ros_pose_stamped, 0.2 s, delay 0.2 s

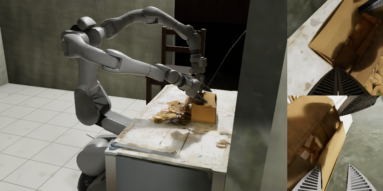R 702 142 140, 53 67 -52, 33 41 85, 59. L 633 311 112, 23 -26 -94, -75 -66 0, 0. Camera 959 -1667 796, -32 88 -34, 94 34 0
right_pose: {position: {x: 0.7016, y: 0.1422, z: 0.1403}, orientation: {x: 0.286, y: 0.824, z: 0.462, w: 0.158}}
right_gripper: {position: 0.0591}
left_pose: {position: {x: 0.6335, y: 0.3110, z: 0.1123}, orientation: {x: 0.898, y: -0.404, z: 0.160, w: 0.070}}
left_gripper: {position: 0.0000}

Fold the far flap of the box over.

right_pose: {position: {x: 0.7003, y: 0.1390, z: 0.1525}, orientation: {x: 0.284, y: 0.824, z: 0.463, w: 0.161}}
right_gripper: {position: 0.0603}
left_pose: {position: {x: 0.6332, y: 0.3079, z: 0.1185}, orientation: {x: 0.900, y: -0.400, z: 0.159, w: 0.071}}
